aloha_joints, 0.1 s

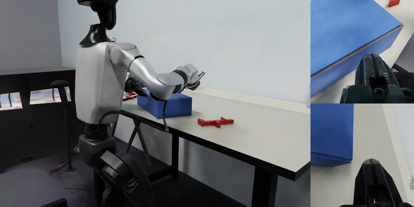R joints -17 -58 7 -18 1 11 37, 331 -149 124, 71 52 -48, 65 -22 73, 0. L joints -59 70 -84 -54 -77 14 41, 198 4 87, 51 -66 -55, -79 -62 1, 0. Camera -491 -902 317, 62 75 -23, 77 -64 0
[-1.023, 1.227, -1.464, -0.949, -1.344, 0.240, 0.713, 0.00, -0.290, -1.015, 0.129, -0.321, 0.015, 0.184, 0.650, 0.00]

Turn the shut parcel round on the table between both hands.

[-0.893, 1.095, -1.527, -0.885, -1.195, 0.217, 0.841, 0.00, -0.516, -0.991, 0.208, -0.099, 0.128, 0.256, 0.848, 0.00]
